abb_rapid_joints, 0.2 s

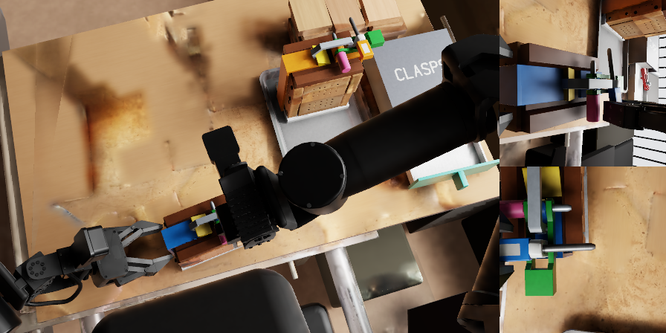R joints -93 -43 114 -137 -161 -2 -73, 270 -74 131, 5 1 -100, 9 -100 -1, 30. L joints -34 70 -77 -121 36 3 -24, 290 78 78, 9 -86 -50, -100 -10 0, 50. Camera 118 -40 932, 30 -8 -95, -27 -96 0
T_ROB_R: MoveAbsJ [-93.1,-42.7,114.1,-137.0,-160.8,-2.4,-72.6], vmax, fine, tool0;
T_ROB_R: g_MoveTo 30.0;
T_ROB_L: MoveAbsJ [-34.3,69.8,-76.8,-120.7,36.5,3.2,-24.1], vmax, fine, tool0;
T_ROB_L: g_MoveTo 49.9;

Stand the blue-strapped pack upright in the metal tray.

T_ROB_R: MoveAbsJ [-94.8,-43.6,112.4,-138.4,-163.4,-1.9,-73.9], vmax, fine, tool0;
T_ROB_R: g_MoveTo 29.9;
T_ROB_L: MoveAbsJ [-35.0,77.3,-75.8,-123.4,38.9,-0.3,-27.1], vmax, fine, tool0;
T_ROB_L: g_MoveTo 50.0;
